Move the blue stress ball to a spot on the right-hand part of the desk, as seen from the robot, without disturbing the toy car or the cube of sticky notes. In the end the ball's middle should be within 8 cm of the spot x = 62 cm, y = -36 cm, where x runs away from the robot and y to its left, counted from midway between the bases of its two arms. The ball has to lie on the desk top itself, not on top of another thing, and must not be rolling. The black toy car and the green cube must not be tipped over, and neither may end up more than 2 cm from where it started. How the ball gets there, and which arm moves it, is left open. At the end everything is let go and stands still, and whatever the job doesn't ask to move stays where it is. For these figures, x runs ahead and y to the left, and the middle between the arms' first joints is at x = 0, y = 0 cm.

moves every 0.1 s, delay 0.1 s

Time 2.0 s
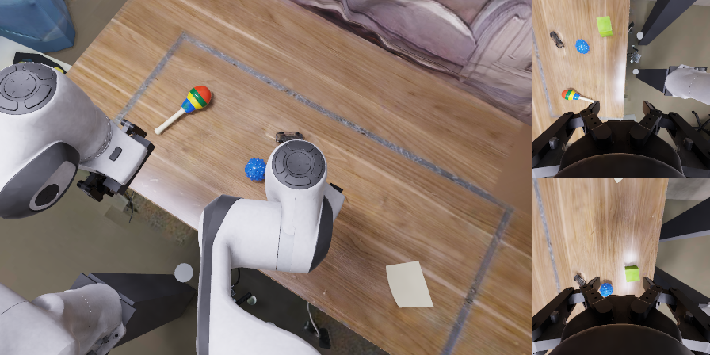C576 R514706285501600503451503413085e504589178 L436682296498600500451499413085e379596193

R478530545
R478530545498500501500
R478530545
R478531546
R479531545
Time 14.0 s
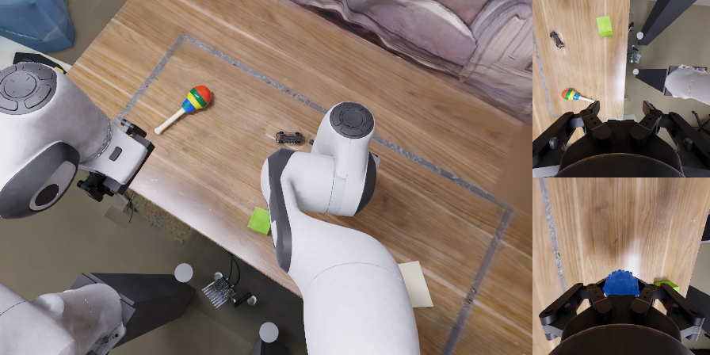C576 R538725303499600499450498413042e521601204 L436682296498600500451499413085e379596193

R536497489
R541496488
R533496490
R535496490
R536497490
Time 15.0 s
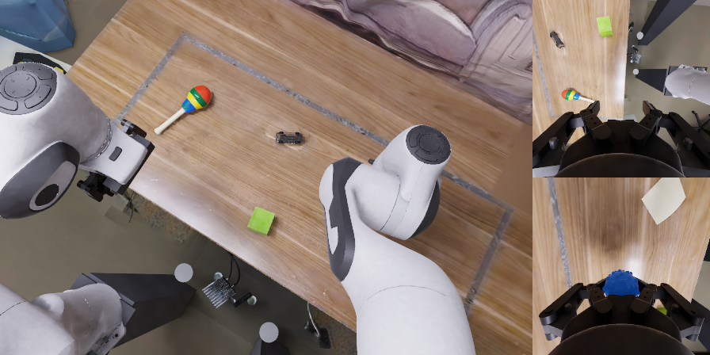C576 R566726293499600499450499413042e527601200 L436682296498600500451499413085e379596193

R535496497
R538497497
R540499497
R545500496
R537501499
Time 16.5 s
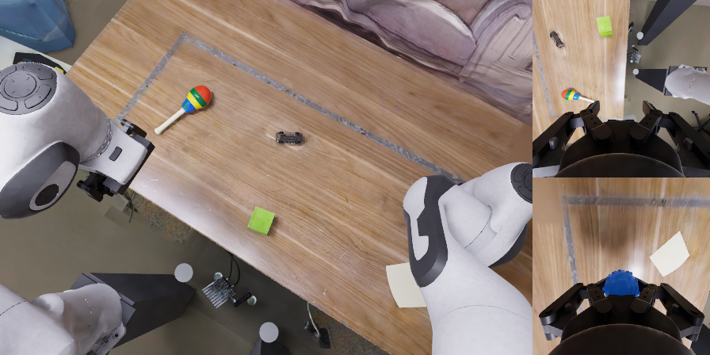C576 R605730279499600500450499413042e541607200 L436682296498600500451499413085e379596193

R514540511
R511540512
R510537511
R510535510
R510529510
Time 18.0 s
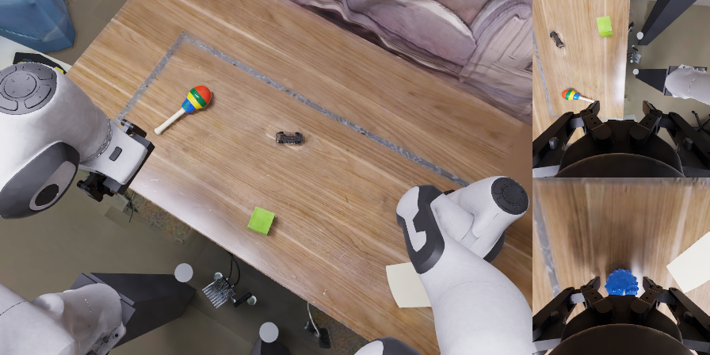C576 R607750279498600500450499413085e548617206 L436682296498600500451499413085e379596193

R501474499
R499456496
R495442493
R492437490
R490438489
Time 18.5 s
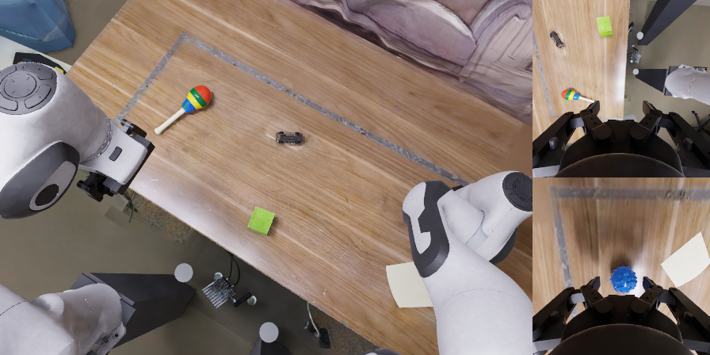C576 R608739280499600501450501413085e545613203 L436682296498600500451499413085e379596193

R491459491
R492479493
R494496495
R495505497
R496506498
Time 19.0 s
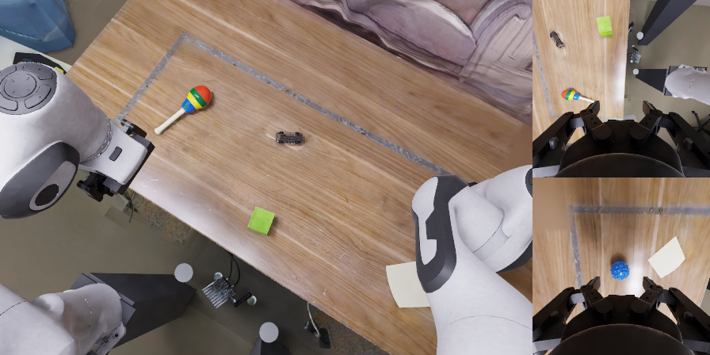C576 R607725278500600501450501413085e539605197 L436682296498600500451499413085e379596193

R498504500
R499502501
R500501502
R500501502
R500501502
R500501502
R500501502
R500501502
R500501502
R500501502
R500501502
R500501502
hold
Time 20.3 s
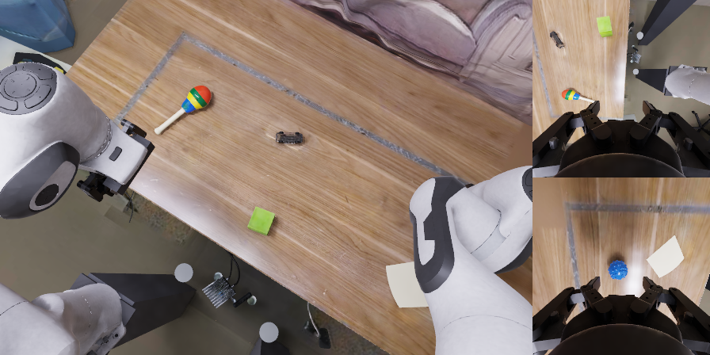C576 R606726277500600500451500413085e539605198 L436682296498600500451499413085e379596193

hold
R502501500
R502501500
R502501500
R502501500
R502501500
R502501500
R502501500
R502501501
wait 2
R501499502
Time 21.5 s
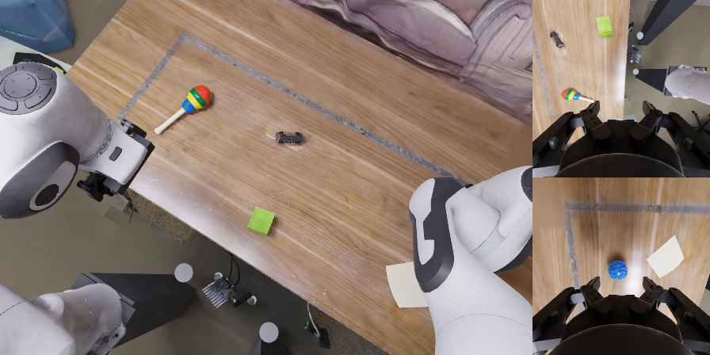C576 R606726277499600500451500413085e539605198 L436682296498600500451499413085e379596193

R501499502
R501499502
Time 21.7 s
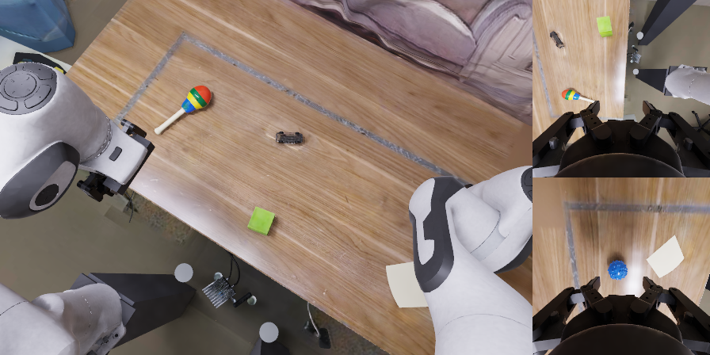C576 R606726277499600500451500413085e540605198 L436682296498600500451499413085e379596193

done
